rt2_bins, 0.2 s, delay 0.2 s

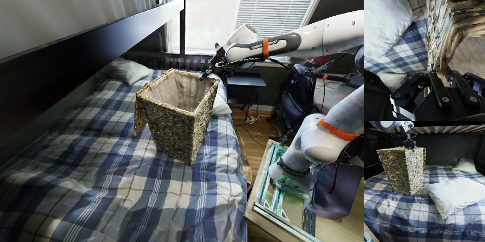R 614 -90 489, 58 7 -81, -14 99 -1, 20. Camera 236 659 906, 42 -60 -68, -82 -58 0

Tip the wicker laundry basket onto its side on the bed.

0 132 159 147 112 128 132 255
